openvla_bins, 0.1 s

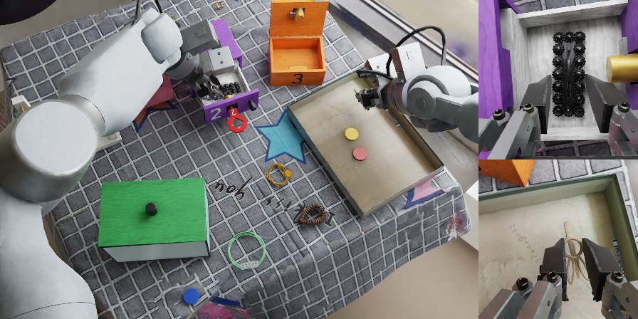R 275 -145 1091, -18 -12 98, 94 -30 14, 18. L -44 -154 1076, 36 16 92, 30 91 -27, 34. Camera 987, 0 -40 -92

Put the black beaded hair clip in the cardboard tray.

128 131 134 128 128 128 9 128 128 128 127 128 128 46
